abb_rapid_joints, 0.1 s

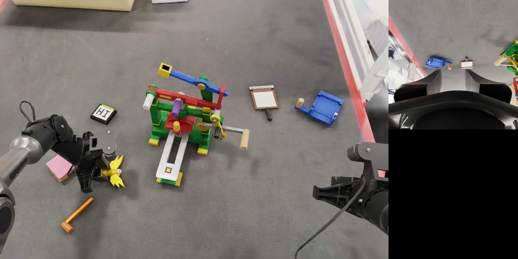R joints -1 60 -52 -1 48 1, 278 -312 231, 61 -1 -79, 3 100 1, 34. L joints -2 120 -81 -19 57 89, 400 225 28, 4 -27 -96, 99 16 -1, 32. Camera 22 -23 795, 56 0 -83, 1 -100 0
T_ROB_R: MoveAbsJ [-1.4,59.8,-51.8,-0.9,47.8,1.0], vmax, fine, tool0;
T_ROB_R: g_MoveTo 34.0;
T_ROB_L: MoveAbsJ [-2.3,120.3,-81.4,-19.2,57.0,88.5], vmax, fine, tool0;
T_ROB_L: g_MoveTo 31.6;

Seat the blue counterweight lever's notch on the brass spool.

T_ROB_L: MoveAbsJ [-2.7,121.2,-80.4,-19.5,54.3,89.5], vmax, fine, tool0;
T_ROB_L: g_MoveTo 30.8;
